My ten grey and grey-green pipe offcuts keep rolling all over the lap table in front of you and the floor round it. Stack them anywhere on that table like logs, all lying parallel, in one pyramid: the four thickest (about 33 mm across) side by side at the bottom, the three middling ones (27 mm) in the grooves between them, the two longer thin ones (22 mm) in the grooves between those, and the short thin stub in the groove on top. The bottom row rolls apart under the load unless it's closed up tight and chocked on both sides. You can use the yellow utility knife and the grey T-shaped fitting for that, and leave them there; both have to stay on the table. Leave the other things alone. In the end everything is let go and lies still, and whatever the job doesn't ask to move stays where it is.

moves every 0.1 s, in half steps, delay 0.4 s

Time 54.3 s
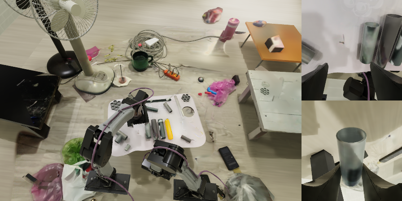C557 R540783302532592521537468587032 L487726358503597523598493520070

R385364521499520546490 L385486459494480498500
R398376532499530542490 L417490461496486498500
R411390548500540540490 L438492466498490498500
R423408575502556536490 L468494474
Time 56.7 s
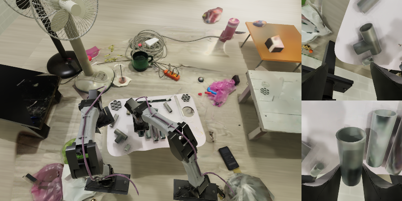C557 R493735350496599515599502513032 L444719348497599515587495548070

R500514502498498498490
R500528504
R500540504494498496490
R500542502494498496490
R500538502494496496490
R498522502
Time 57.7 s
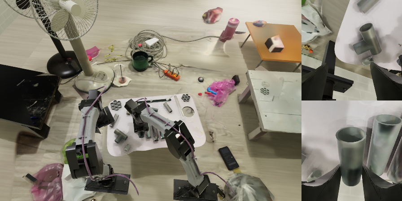C557 R493741350498599511599500512032 L444719348497599515587495548070

R496518504498496498490
R496516504
R496510504
R498508502
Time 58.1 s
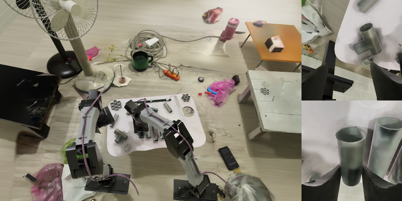C557 R493743350499600510599500512032 L444719348497599515587495548070

R498504504
R498504504
R498504504
R498504504
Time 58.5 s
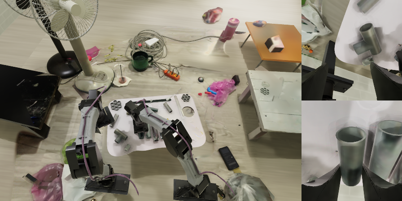C557 R493745350500600509599499512032 L444719348497599515587495548070

R498506502
R500504500
hold
hold
hold
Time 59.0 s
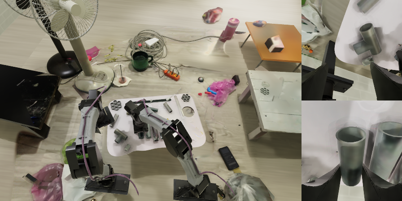C557 R493745350500600509599499513032 L444719348497599515587495548070

R500502498500500498514
R500502498500500498509
R500502498500500500507
hold
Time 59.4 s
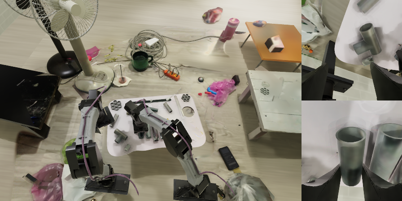C557 R493746350500600509599499514032 L444719348497599515587495548070

hold
hold
hold
R500484498502500502500
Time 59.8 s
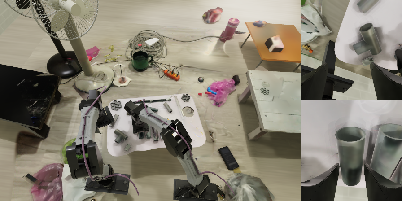C557 R493746350500600509599499514041 L444719348497599515587495548070

R500470498504500504500
R500440500509500509500
R500410500515500513500
R504388504519500517511 L508504498502514502500
R508382507519498517511 L516508497502528504500
R527408518515492513506 L532516494504554508500
R544436531510488507500 L544520495509576509500
R574458556510482501500 L553526489509594513500
R589464575512478501500 L555528489509606515500
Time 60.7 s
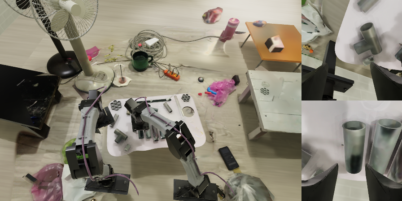C557 R492737352494599516599504514048 L445719347497599514588496547070

R604460592516474501500 L551526489509606515500
R611458603522470503500 L543524489509602515500
R611460611526466502500 L534522492507584514500
R609460613528464500500 L530524496505570512500
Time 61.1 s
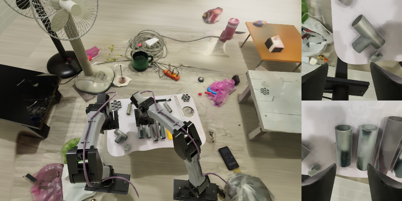C557 R499730358491598519598506518051 L452722346499598520599499511070

R601466608528462498500 L520534501497550508500
R594478600528460496500 L514542501490534507500
R573500580520462495500 L510534501490522505500
R554512561514466493500 L510526499492514502500
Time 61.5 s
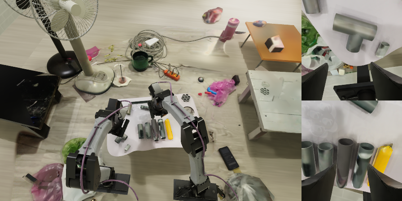C557 R519729375489596525596504528051 L459726344502597523593506464070

R525520545508472496500 L510512501498510500500
R506524536504480498500 L510510503498506500500
R498514526504486500500 L510510501498506500500
R497502518504492502500 L510510503
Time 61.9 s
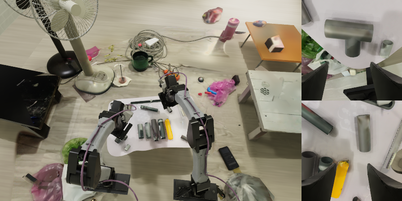C557 R535727390485592535591499541051 L460730344503598520586508450070

R499490514504496504500 L508508501
R499486514504498504500 L504506500
R499486514 L502504500
R499488512
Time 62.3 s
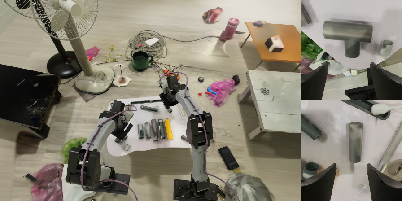C557 R537733393484593534587496550051 L461731344503598520585508448070

R500494506
hold
hold
hold
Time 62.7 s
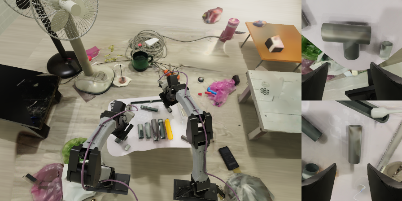C557 R537732395483592535586496551051 L461732344503598519584508447070

hold
hold
L498514496494498500500
L494530494488498501500
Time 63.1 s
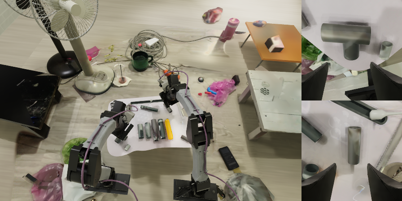C557 R537731395482592535586497551051 L461732344503598519584508447070

L493544490482498503500
L494544492482498503500
L494536494486496503500
L494520498492498500500
L494516498494498500500
L494516500494498500500
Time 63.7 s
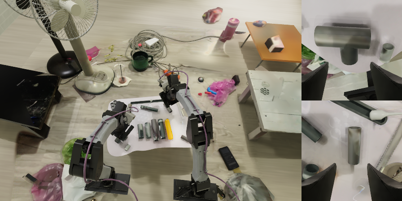C557 R537731395482592536586497551051 L461737343502599512584505446070

L494518500492496502500
L494518500492496502500
L494510502496496502500
L494508504496496502500
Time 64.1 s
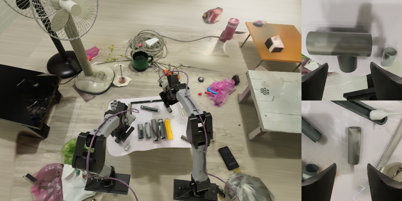C557 R537731395482592536586497551051 L461742343501600506584502445070

L494510504
L494510506496496502500
L494504506
L494500506
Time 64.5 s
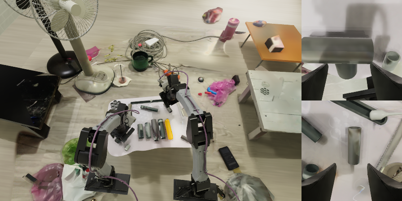C557 R537731395482592536586497551051 L461745342500600501584500445070

L495494508
L495494508
L495494508
L497494508
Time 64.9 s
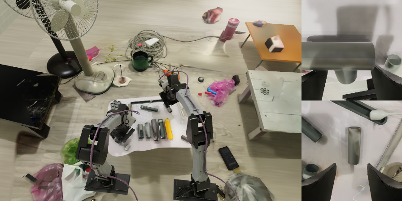C557 R537731395482592536586497551051 L461747341500600498584499445070

L497494508
L498496506
L498498502
hold
hold
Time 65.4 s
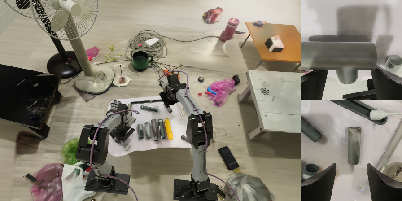C557 R537731395482592535586497551051 L461747342500600499584500446070

L500498502500500500460
L500500500500500500460
L500500500500500500460
L500500498500500500460
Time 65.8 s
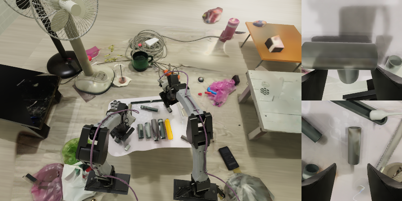C557 R537731395482592535586497551051 L461747343500600500585500447070

L500500498500500500460
L500500498500500500460
L500486500506500498490
L500470500512500497490
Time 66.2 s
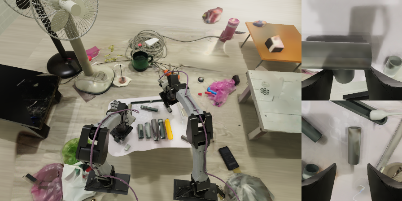C557 R537731395482592535586497551051 L461746343500600500585500447049

L500440502524500495490
L500418502534502494490
L504418504534508494490
L506432502528516496490
L516460507516532501490
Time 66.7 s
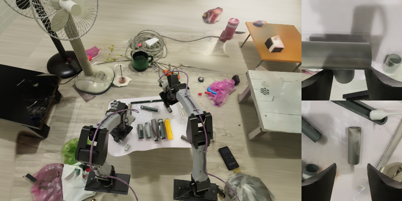C557 R537731395482592535586497551051 L461744343501600502585501447049

L527476516510546505490
L546482527511570509490
L558486532511588511490
L560494534509594513490
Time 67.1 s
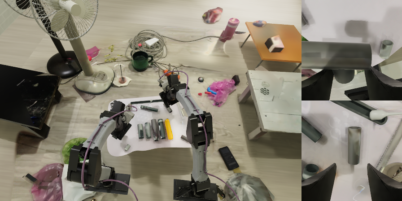C557 R537731395482592535586497551051 L461732343504598518584507446049

L560498536509596513490
L550504533507580514490
L540508526505566512490
L527520520499546510490
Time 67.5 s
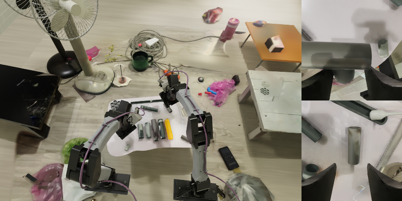C557 R537731395482592535586497551051 L468730346506598520562512422049

L519532515495532508490
L515522513496522506490
L513508509500516502490
L515496509504512500490
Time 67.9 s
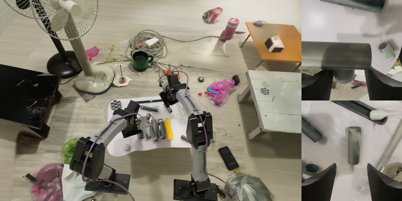C557 R537731395482592535586497551051 L475733349507599516527514405049

L515494509506510498490
L515494509506508498490
L514494507504508498490
L510496505504506500490
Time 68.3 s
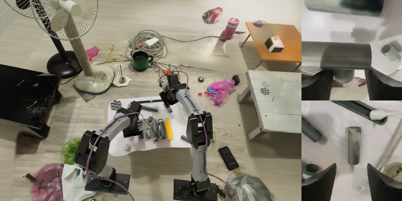C557 R537731395482592535586497551051 L475736350504599512521511403049

L506496506
L502498502
hold
hold
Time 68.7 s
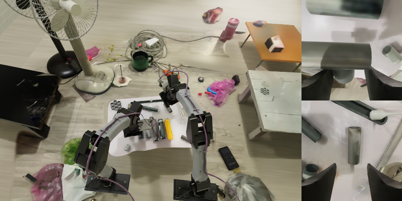C557 R537731395482592535586497551051 L477736351505599513518512402049

R500514504498502498500 L502514496498500504490
R500530506496504498500 L501530490497500508490
R499550512494504496500 L499548484489498513490
R497560514494504496500 L491566479481496517490
R493554518496504496500 L489564477479494515490
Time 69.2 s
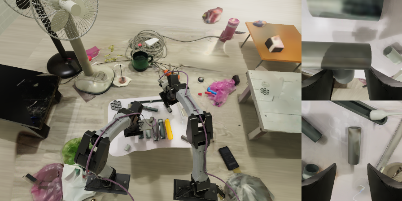C557 R537731395482592535586497551051 L477736351505599514517513402049

R491544521498504498500 L493552480483494511490
R489526521 L501532484488496507490
R489518517502502500500 L507520488492496502490
R491508513 L520512493496496498490
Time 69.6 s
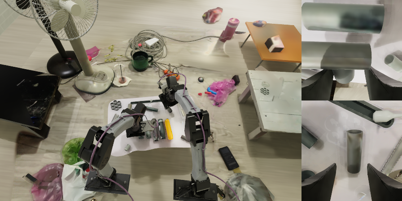C557 R537740396484594531586499551051 L479741352501599511514511402049

R493504510 L530508498496494496490
R493500508 L536506500498494496490
R492500506 L540508498496494494490
R492500506 L538508494496494494490
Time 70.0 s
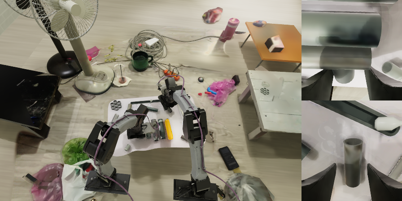C557 R537745398484595529587499550051 L480746350498600506514506401049

R492500506 L536510496494494494490
R494502506 L530510494494494494490
R498500504 L526510492494494494490
L521508491494494494490
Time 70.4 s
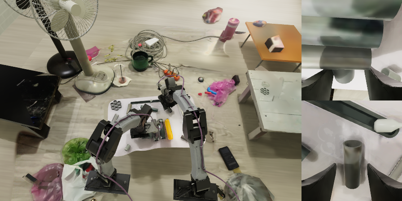C557 R536745398484594529587499550051 L485745351499600507514507401049

L522508493496494494490
L520510493496496496490
L520510493494496496490
L520510495494496496490
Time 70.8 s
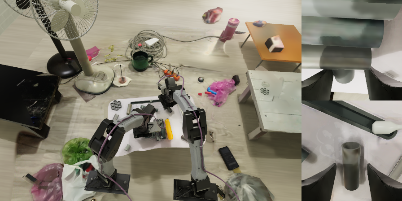C557 R537745399485594530587499549051 L489746352501600507514507401049

L516508493494496496490
L509508491494496496490
L507510490494496496490
L505510490494496496490
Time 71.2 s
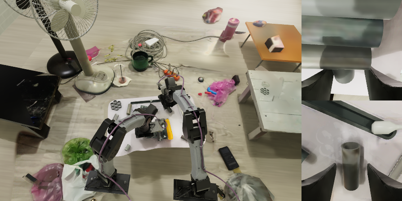C557 R537745399485594530587499549051 L492746352502600508514508401049

L505510490494496496490
L505510490494496498490
L503510492494496498490
L504506494
hold
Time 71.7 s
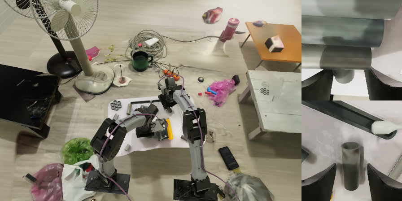C557 R537745399485594530587499549051 L493745352502600508515507401049

hold
hold
R500500500500500500460 L500502498498500500517
R500500500500500500460 L500502498498500500517
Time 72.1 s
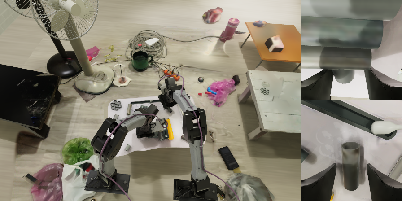C557 R537745399485594530587499549051 L493746352503600506517506402049

R500500500500500500467 L500502498498502500515
R498500500500500500475
R500500500500500500475 L496498502
R500500500500500500475 L496498502
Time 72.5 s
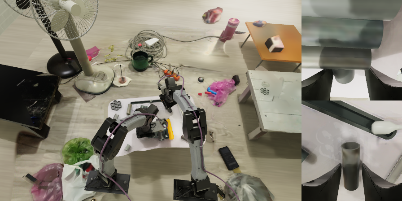C557 R537745399485594530587499549030 L494747351504600505517505402057

L496482502506500498500
L498466502512500495500
R500486500502500500490 L498434502519500489500
R500472500506500502490 L498406502527500482500
R498444500510500501490 L488404503527496482486
R500418500514500503490 L480418499523490485486
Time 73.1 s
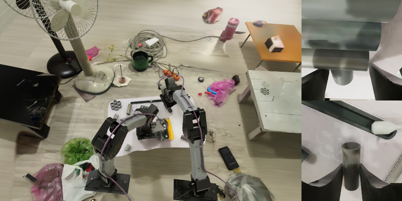C557 R537745399485594530587499549026 L494747351504600505517504402065

R498396492518502505490 L458452507509476491492
R497380484520506505490 L443474518498462496500
R494398462514514505490 L411486544492436499500
R488428443506520504490 L398484566492420497500
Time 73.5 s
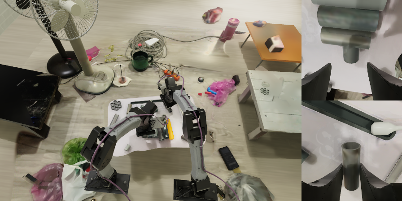C557 R537745399485594531587498549026 L496732353514597519518517403055

R482454411500526504490 L377490580492404495500
R479464389498532506490 L365496581490396495500
R476460369500538508490 L368500574492400495500
R473454361505542510490 L380502568496408494500
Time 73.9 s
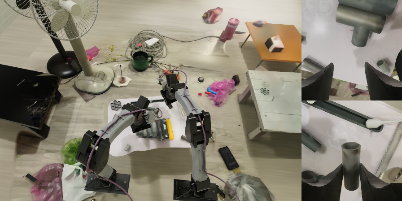C557 R535731398484590540589496546026 L486727357512597521538515409051

R478460373507540512490 L407508548496426496500
R485470389507538512490 L426514535494440496500
R497490418505534510490 L451528519490458499500
R502506438502528506490 L467540510488472501500
